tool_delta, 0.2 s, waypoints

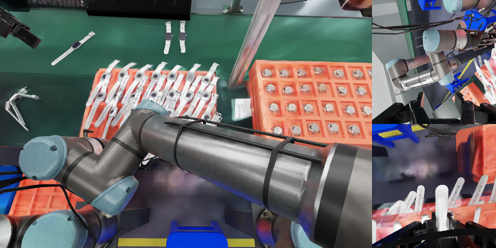R -227 612 165, 6 95 30, -98 0 19, 21. L -291 244 270, 79 33 -51, -6 87 48, 59. Camera 710, -1 92 39, 100 1 0

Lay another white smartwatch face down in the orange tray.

R507500520500507500479 L500500500500500500499
